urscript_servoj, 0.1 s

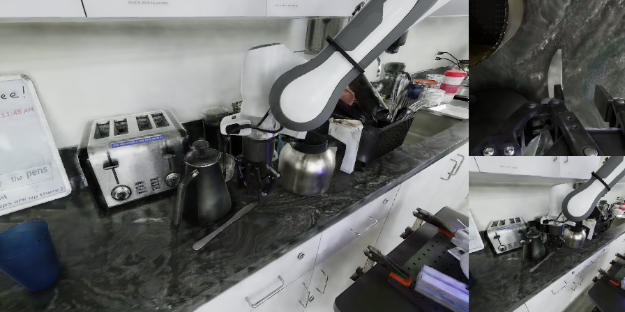R joints 22 14 17 -127 0 141 -63, 421 354 204, -3 4 -100, -99 -17 2, 38. Camera 54 634 583, 75 -44 -50, -52 -85 -3
servoj([0.3897, 0.2441, 0.2890, -2.2244, -0.0009, 2.4684, -1.0975])
rq_move(145)

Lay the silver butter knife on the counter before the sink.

servoj([0.4079, 0.3057, 0.2754, -2.1767, -0.0624, 2.4777, -1.0904])
rq_move(143)
